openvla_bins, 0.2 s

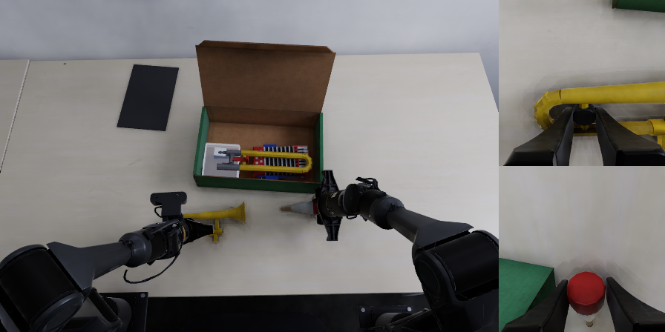R 173 103 919, -23 17 96, 3 99 -17, 36. L -165 153 902, -1 6 100, 100 -5 1, 22. Camera 911, -1 -39 -92

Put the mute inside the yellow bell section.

128 128 128 128 128 128 0 128 128 128 128 128 128 0
